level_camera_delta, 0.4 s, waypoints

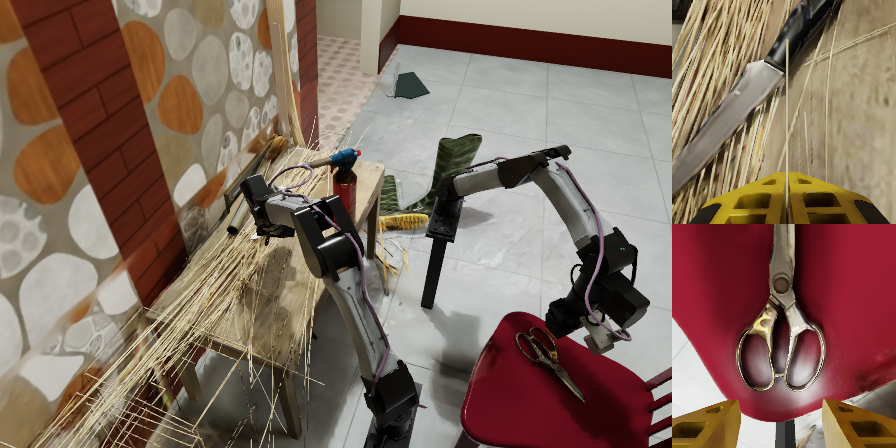R 513 888 625, -2 100 1, -90 -1 -43, 39. L -145 858 930, 7 77 63, 99 0 -11, 1. Camera 1324, 0 67 74, 100 0 0

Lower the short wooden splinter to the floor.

R500500500500500500501 L497476474500498501499
